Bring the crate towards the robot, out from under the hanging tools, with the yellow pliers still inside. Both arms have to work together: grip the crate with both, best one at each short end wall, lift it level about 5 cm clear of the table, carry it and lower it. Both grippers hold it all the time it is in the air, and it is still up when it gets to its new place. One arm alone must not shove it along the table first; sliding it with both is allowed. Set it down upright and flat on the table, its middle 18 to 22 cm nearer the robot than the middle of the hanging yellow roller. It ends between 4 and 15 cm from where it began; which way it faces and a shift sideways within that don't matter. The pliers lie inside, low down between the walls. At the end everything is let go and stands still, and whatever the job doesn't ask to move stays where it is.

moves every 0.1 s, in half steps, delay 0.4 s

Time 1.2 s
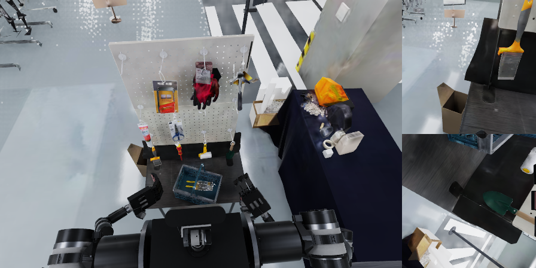C556 R558831358412542520505466594080e664797273 L419832362532594507469518407090e346800248

R408510490467480452500 L576512531472534506500
R406510490465486451500e318574554 L574512529473532508500
R426506493473494462500e343548563 L554506524483524507500
R444496500484498475500e382524552 L539502517490516505500
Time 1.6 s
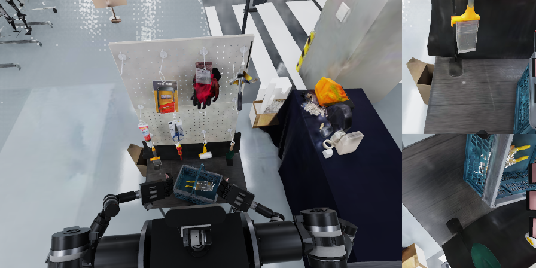C556 R540838355434573484469493595073e657800282 L436836368529592475446494416084e352803279

R472498500493498487500 L520502507494508504500
R490494503 L506498502
hold
hold
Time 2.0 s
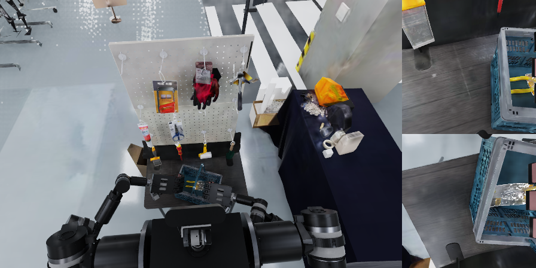C556 R525841353460584463466524591073e632810290 L448839372517588456432478430084e360800301

hold
R503518508 L507520511
R509534517 L510536523
R514556529498502500500 L515556537
R517574541 L521576550
R517576541 L523578548
